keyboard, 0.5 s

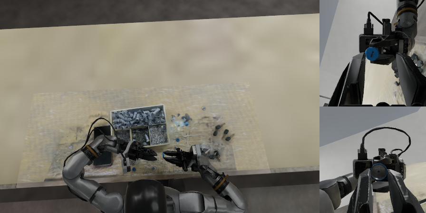R 16 758 91, -86 -50 12, -7 34 94, 17. L -28 759 88, 96 -6 -28, -5 93 -36, 30. Camera 951, -1 94 35, 100 1 0

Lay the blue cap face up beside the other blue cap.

R> x14
